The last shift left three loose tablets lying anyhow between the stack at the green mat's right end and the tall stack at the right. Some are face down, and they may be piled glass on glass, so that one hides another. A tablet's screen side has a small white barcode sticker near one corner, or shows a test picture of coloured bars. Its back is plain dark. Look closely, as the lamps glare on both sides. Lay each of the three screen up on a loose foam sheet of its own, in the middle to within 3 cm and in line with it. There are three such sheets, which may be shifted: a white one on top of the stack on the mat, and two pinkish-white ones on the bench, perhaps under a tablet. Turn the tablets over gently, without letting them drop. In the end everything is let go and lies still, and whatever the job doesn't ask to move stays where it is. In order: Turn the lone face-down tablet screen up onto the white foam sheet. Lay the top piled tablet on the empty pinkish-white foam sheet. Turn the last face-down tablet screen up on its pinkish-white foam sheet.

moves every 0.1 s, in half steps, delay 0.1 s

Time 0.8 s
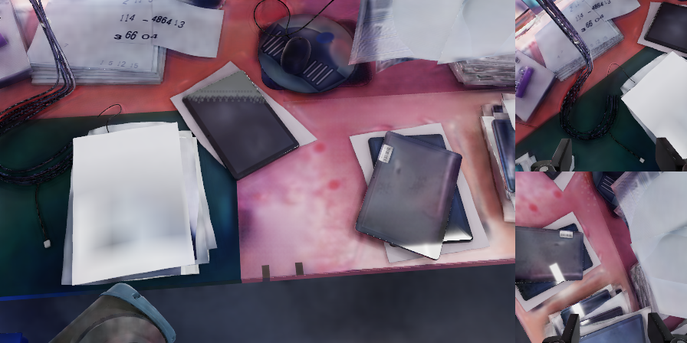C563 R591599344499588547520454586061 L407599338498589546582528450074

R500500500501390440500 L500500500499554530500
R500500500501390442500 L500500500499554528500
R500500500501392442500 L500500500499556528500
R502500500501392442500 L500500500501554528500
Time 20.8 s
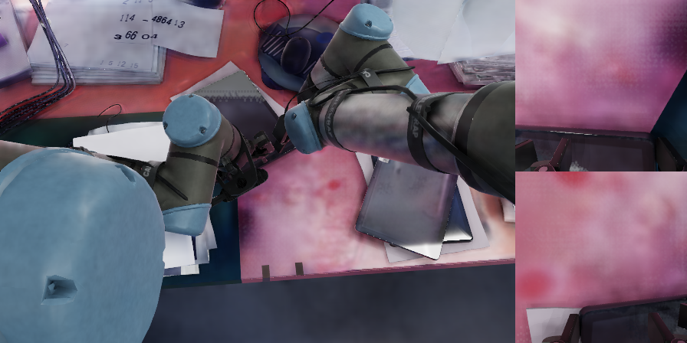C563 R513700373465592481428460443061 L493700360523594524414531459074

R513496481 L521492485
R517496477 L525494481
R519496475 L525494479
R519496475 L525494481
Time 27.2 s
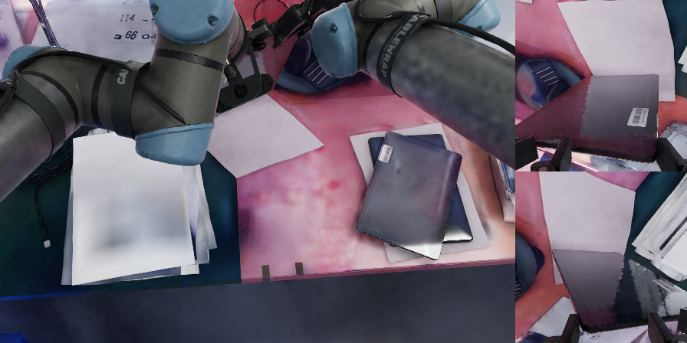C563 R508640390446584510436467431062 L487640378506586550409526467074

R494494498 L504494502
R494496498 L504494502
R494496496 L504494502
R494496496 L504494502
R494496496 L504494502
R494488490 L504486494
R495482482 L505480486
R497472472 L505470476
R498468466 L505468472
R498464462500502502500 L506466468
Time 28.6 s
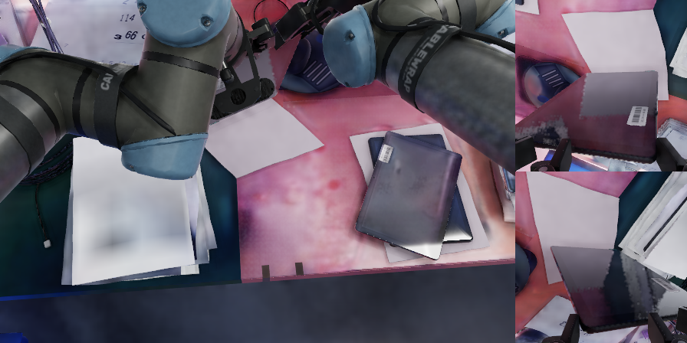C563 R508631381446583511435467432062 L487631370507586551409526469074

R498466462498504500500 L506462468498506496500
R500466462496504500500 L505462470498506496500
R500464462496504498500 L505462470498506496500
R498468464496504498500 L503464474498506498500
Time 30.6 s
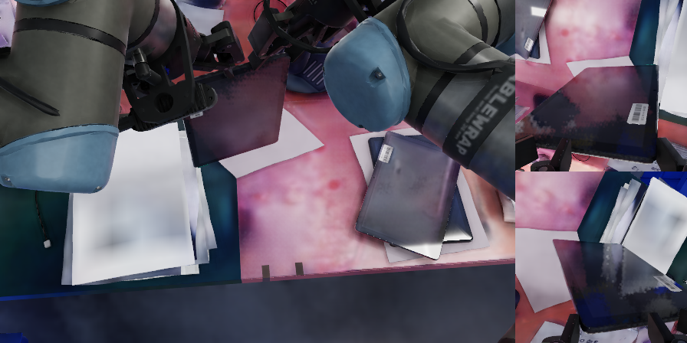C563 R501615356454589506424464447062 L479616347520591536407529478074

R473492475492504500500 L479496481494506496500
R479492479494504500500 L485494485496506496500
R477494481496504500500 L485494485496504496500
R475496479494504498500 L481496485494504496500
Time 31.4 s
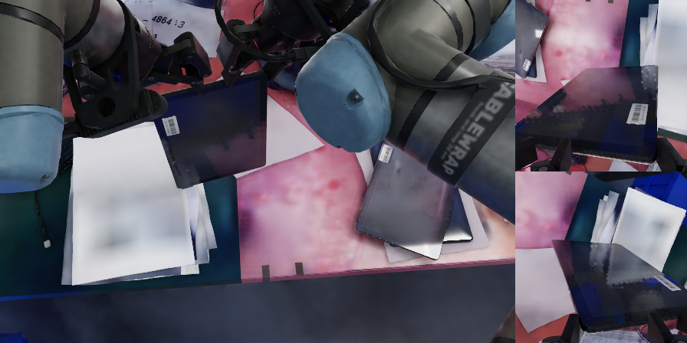C563 R493615348457590501419462455061 L471616340525593527407531481074

R473498477492504500500 L479494483494506498500
R473496477494504500500 L479494483494506496500
R471496475492504498500 L477494483494506498500
R471498475492504498500 L477496481494506496500
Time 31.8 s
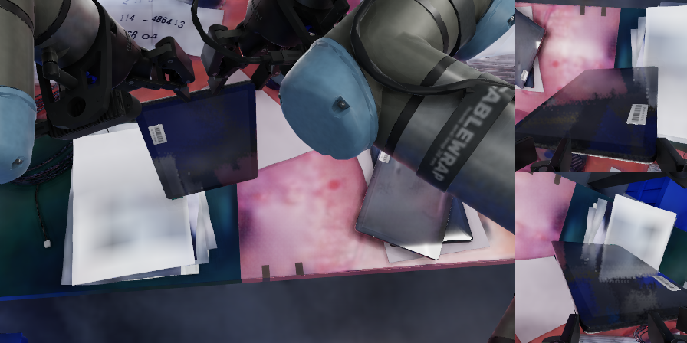C563 R489615344458591498417461459061 L466615337527594521406531483074

R471496475492504498500 L477496483494504496500
R473498475492504500500 L479496481494504496500
R479496481 L485494487
R479498483496504500500 L485494487496504498500
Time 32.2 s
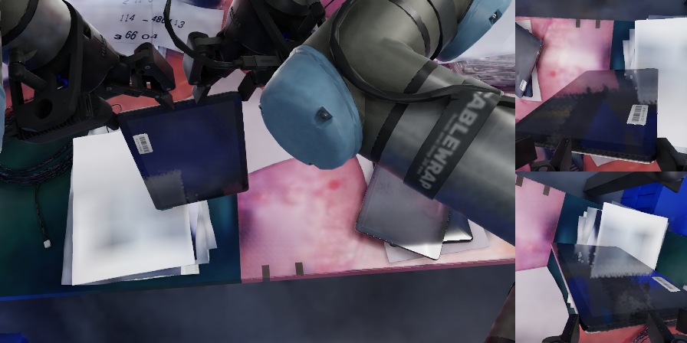C563 R485615340460591495416461463061 L462616334529594516407532484074

R477496481496504500500 L483496487496504498500
R471496477494504498500 L477496483494504498500
R471498477492502500500 L477496481494504498500
R471498475492502500500 L477494481494504498500
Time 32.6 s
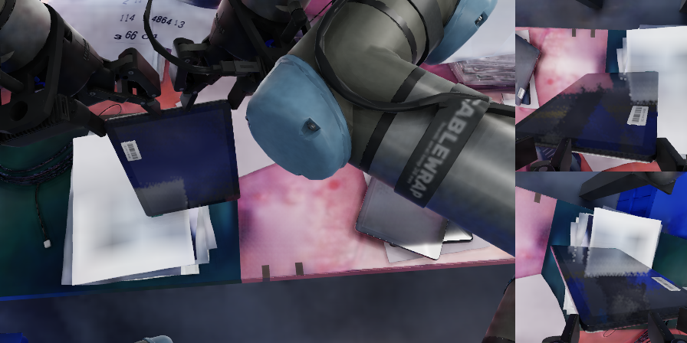C563 R481615336460592493414461467061 L458615331531594512407532485074

R471498475492504500500 L477496481494504498500
R471496475494504500500 L477496481494504498500
R479496483 L485496487
R479496483496502500500 L485496487498504498500
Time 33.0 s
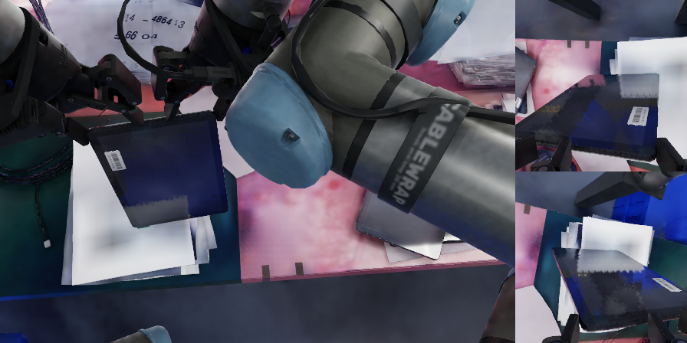C563 R477615332461592490413460471061 L454615327532595507407533486074

R477496481 L483498485498502498500
R471496475494502500500 L475498481496502498500
R471498475 L477496481496502498500
R471498477494502500500 L475496481496504498500
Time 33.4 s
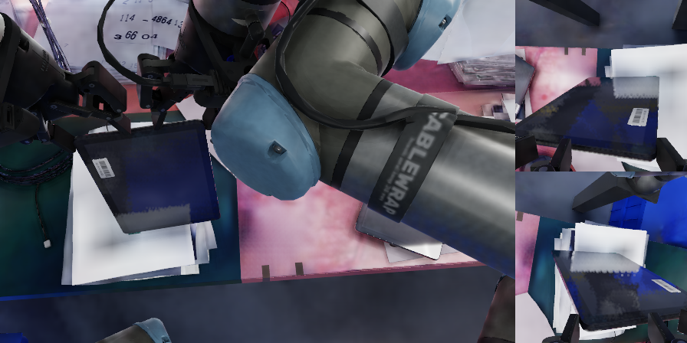C563 R473615329462592488413460473061 L450615324533594505407533486074

R471498477494502500500 L477496479
R471496479494502500500 L477498479496502498500
R479496483 L485498487
R479498483 L483500487
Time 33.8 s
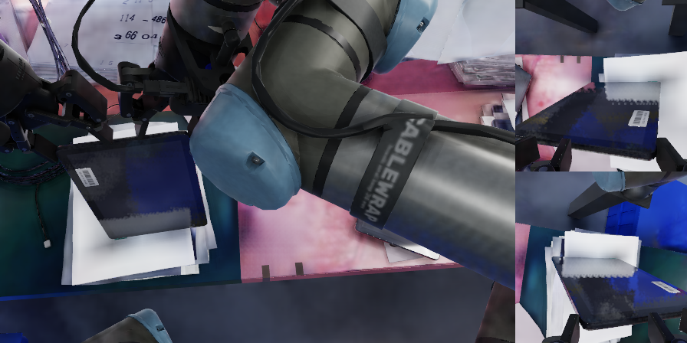C563 R469615325462591486412460475061 L445615321534594502407534487074

R477498481498500502500 L481498487498502500500
R469498478 L475500481
R469500478496502500500 L477500481
R469500478 L475500481498500500500
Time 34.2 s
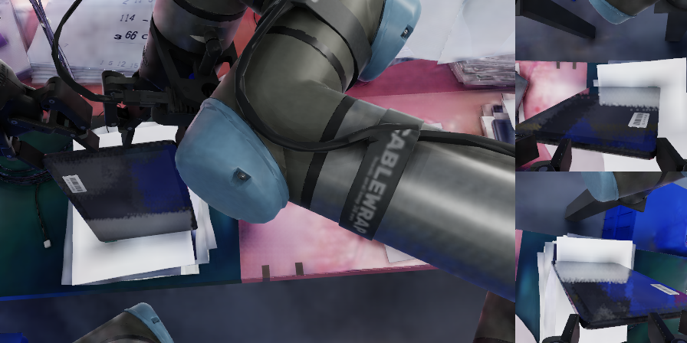C563 R465615322462591485412459476061 L442615318534594500407533487074

R469498478 L475500479
R477498485 L483500483
R477500489 L483502489
R474504491 L480506491
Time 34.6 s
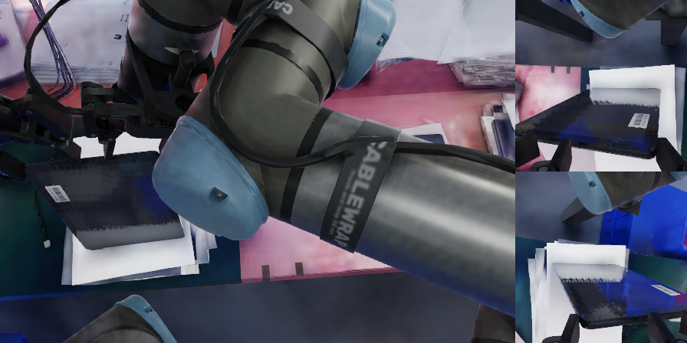C563 R461616319462591484411460477061 L437616315534594499407533487074

R476506495 L480510497
R482506503 L488510503
R489510515 L495514516
R489512523 L497516522
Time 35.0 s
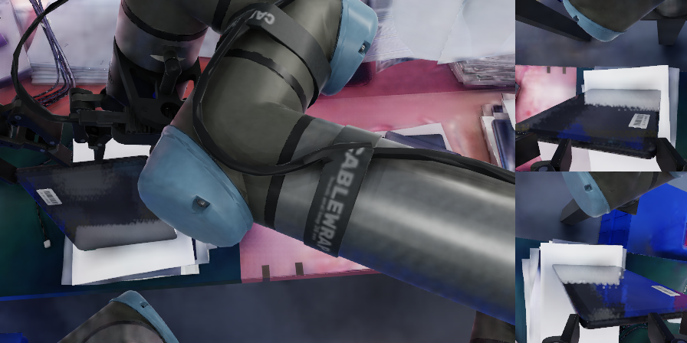C563 R457617318462591484411460477061 L434617314534594499407533487074

R491512522 L499516520
R491506524 L497510524
R493506526 L499508526
R492506532 L498506532
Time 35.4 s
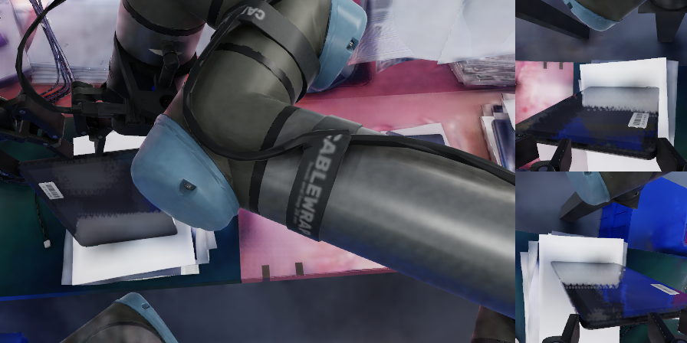C563 R456619323462591484412459477061 L433620318533594499406533487074

R491506530 L498506532
R491506530 L496506532
R491506530 L496506532
R491506530 L496504532
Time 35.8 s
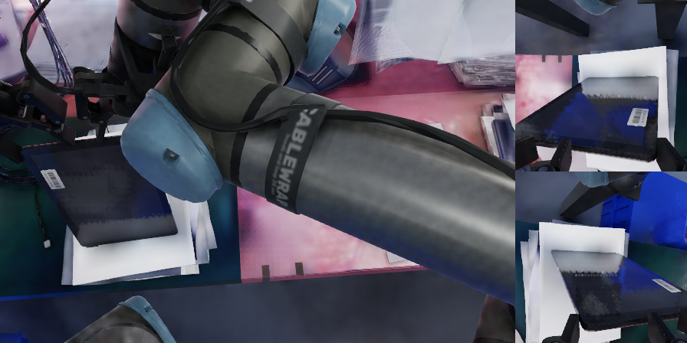C563 R455621328462591484412459477061 L432621324533594498407533487074

R493504526 L499504528
R493506526 L499504528
R491506526 L499506530
R491508530 L496508532
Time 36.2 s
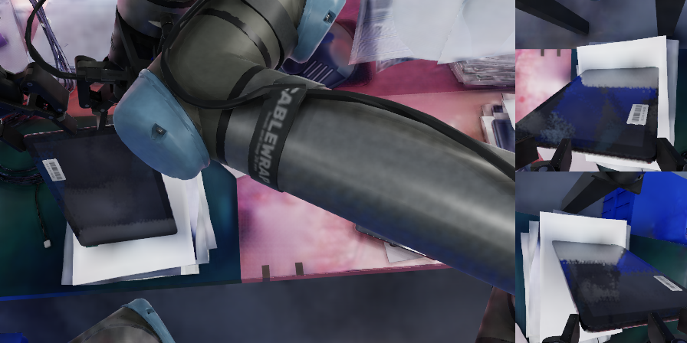C563 R454622334462591484412459477061 L431622329534594498407533487074

R491506530 L496508532
R491506526 L499506528
R491506526 L497506530
R491508526 L497508530
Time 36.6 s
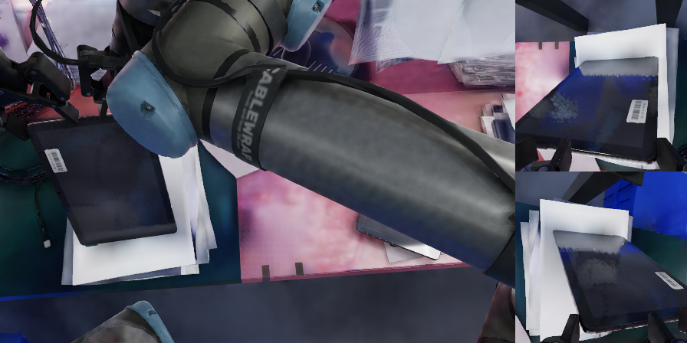C563 R453624339462591484411460477061 L430624334534594498407533487074

R491510530 L496510532
R491510530 L497512530
R491510526 L499510528
R491510526 L499510528
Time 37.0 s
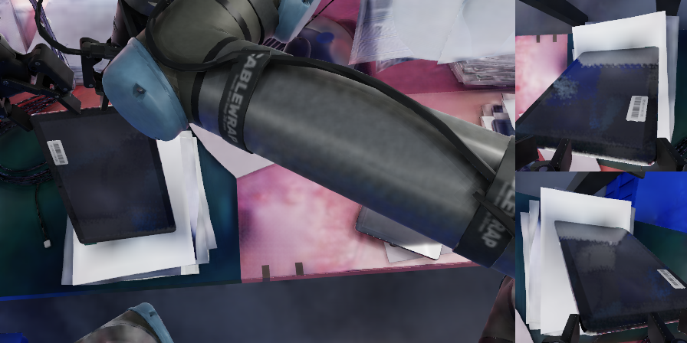C563 R452626344462591484411460477061 L429626339534594498407533487074

R491512526 L499512528
R489512527 L497514530
R489512527 L497514530
R491510524 L499512526
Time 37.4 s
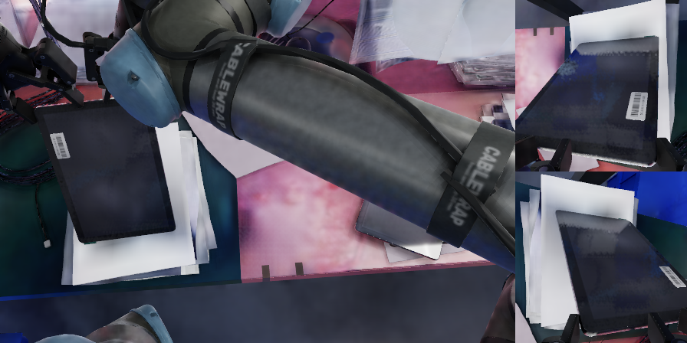C563 R451629349463591484411460477061 L428629344534594498407533487074

R491512524 L499512526
R491514524 L499514526502500498500
R489518525 L499518528
R491518524502500502500 L499518528504500498500
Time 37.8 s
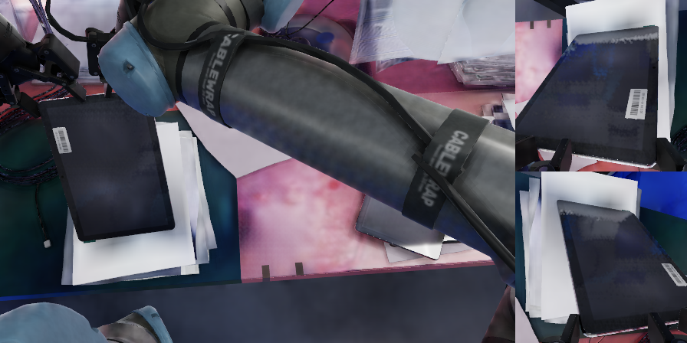C563 R450632353462591484411460477061 L427632349534594499407533487074

R491518524 L499520526
R491518526 L499520526
R491518526 L501520526
R491512520502498502500 L501514520
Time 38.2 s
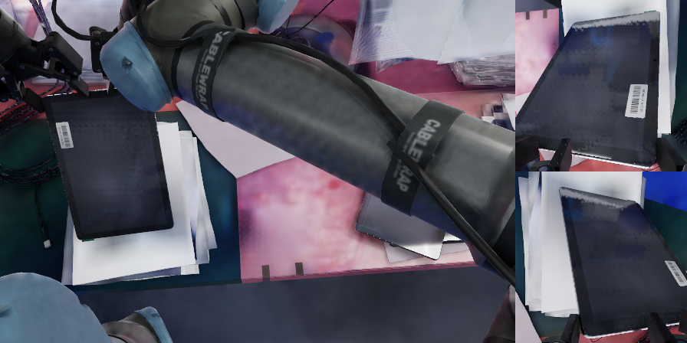C563 R449636358462591485411460477061 L426636353534594500407534487074

R491514516 L501516518502500500500
R491516518 L501518520
R491524520 L501526522
R491524520502500502500 L501526522502500500500
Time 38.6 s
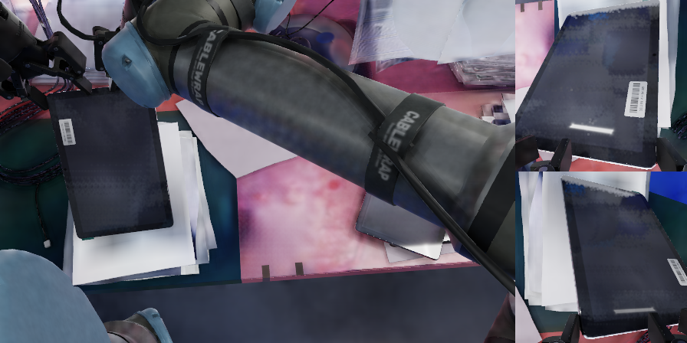C563 R449639361462591485412459476061 L425639357533594501407533487074

R491524518 L499526520
R491522520 L501526520
R491524518502500500500 L501524518502500498500
R491524514 L501526516
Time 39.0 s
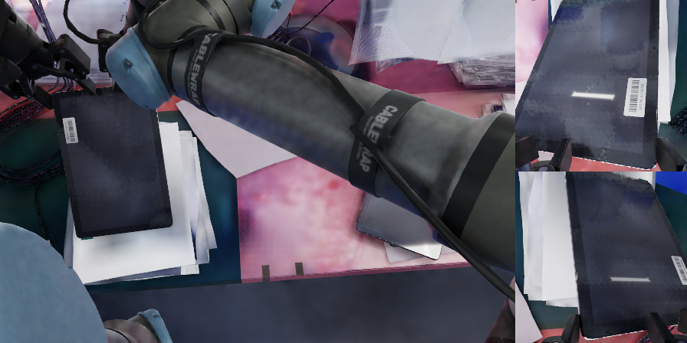C563 R448644365462591486412459476061 L424644361533594501406533487074

R493526512 L503528512
R494530508502498502500 L504532510
R494524506 L504526506
R494524502 L504526504502502498500
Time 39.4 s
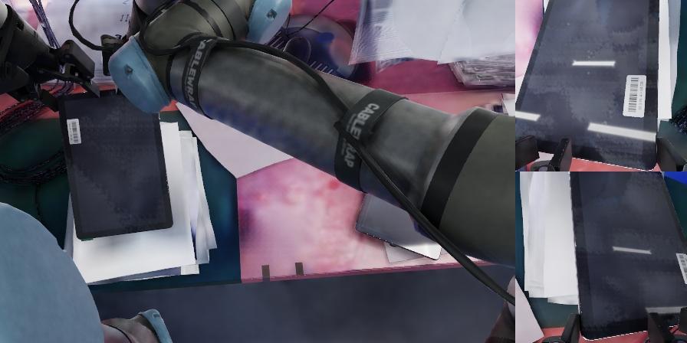C563 R447649367462592487412460476061 L424649363533594502406533487074

R496526500 L506528500
R496532498 L506534498
R496532496 L506532498
R494532496502500502500 L504532498
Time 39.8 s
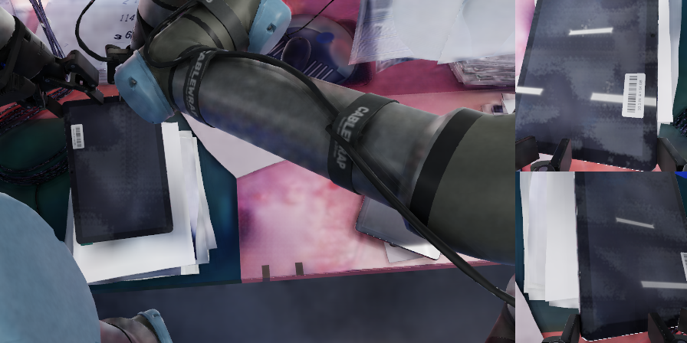C563 R447654367462591487412460475061 L424654363533594503406533488074

R494532496 L504532500502500500500
R494532496 L504534500
R496528496 L504530500
R496528494 L506528494
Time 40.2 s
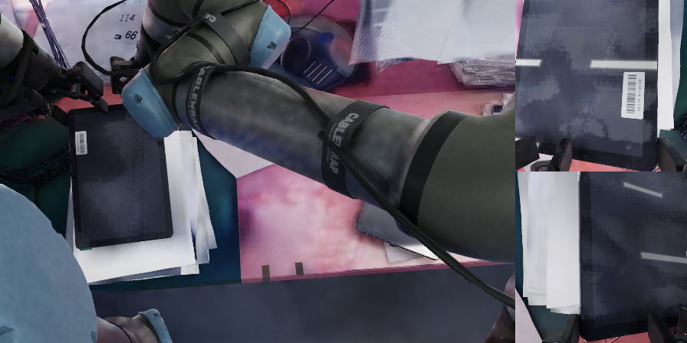C563 R447660367461591488412459475061 L424660363533594504406533489074

R496526490 L506528492
R497526488 L506528490
R497522486 L504524490
R497518486 L505520488
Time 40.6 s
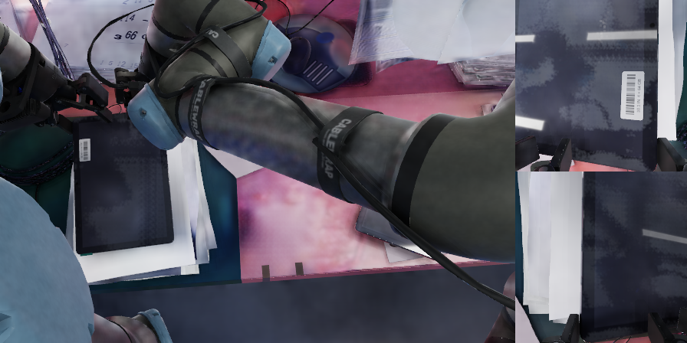C563 R448665366461591488412460475061 L424665362533595504406533489074

R497516486 L505518488
R497514488 L506516490
R496512490 L504514492
R496512490 L504512492
